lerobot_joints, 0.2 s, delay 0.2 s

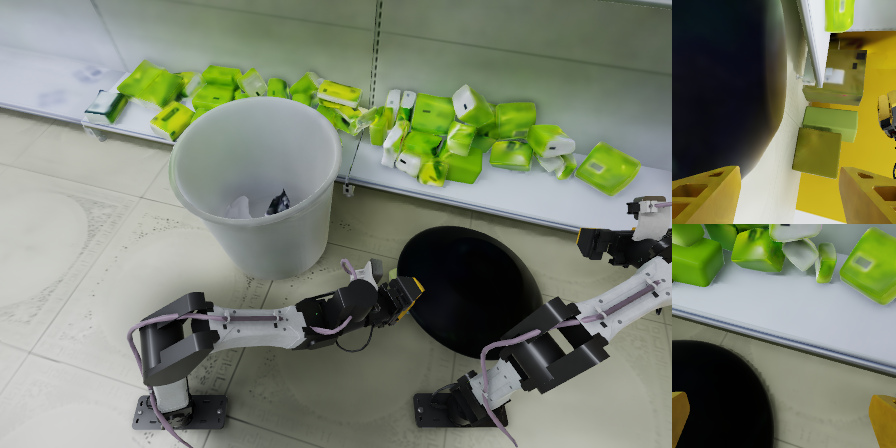R joints -64 91 95 -59 -49 -48, 275 -591 309, 84 0 -54, 0 -100 -1, 94. L joints -71 106 66 23 -6 -92, 194 -202 196, 41 -86 -29, 11 -27 96, 49. Camera -160 -41 981, 57 0 -82, -1 -100 -1
{"right_j1.pos": -64.4, "right_j2.pos": 91.5, "right_j3.pos": 94.9, "right_j4.pos": -59.4, "right_j5.pos": -49.2, "right_j6.pos": -48.1, "right_grip.pos": 100, "left_j1.pos": -70.9, "left_j2.pos": 105.7, "left_j3.pos": 65.8, "left_j4.pos": 22.5, "left_j5.pos": -5.6, "left_j6.pos": -91.6, "left_grip.pos": 52}

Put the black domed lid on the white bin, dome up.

{"right_j1.pos": -64.4, "right_j2.pos": 91.5, "right_j3.pos": 94.9, "right_j4.pos": -59.4, "right_j5.pos": -49.2, "right_j6.pos": -48.1, "right_grip.pos": 100, "left_j1.pos": -79.3, "left_j2.pos": 111.8, "left_j3.pos": 63.7, "left_j4.pos": 28.0, "left_j5.pos": -22.6, "left_j6.pos": -96.5, "left_grip.pos": 100}
